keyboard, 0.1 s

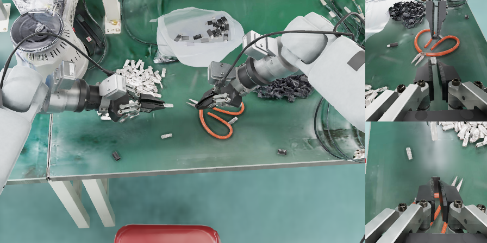R 40 1006 549, -61 79 0, 0 1 100, 10. L -48 995 545, 88 45 13, 14 0 -99, 6. Camera 1068, 0 89 45, 100 0 0

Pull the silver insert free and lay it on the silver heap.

R> d12 r1 w6 e1 l1 x10 L> a5 f1 w4 q2 x6
